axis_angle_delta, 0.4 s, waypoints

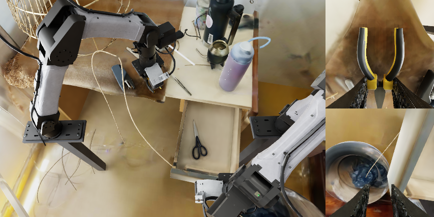R -223 -164 26, 1 4 -100, 100 -4 0, 33. L 217 69 21, -2 4 -100, -51 86 4, 34. Camera -280 5 748, 44 1 -90, -1 -100 -2

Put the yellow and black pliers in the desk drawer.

right position: 0.0 0.0 0.0; rotation: -0.38 -0.92 0.13 0.5; gripper: 3.4
left position: -0.3 -2.4 4.8; rotation: -0.74 -0.60 0.31 1.6; gripper: 0.0
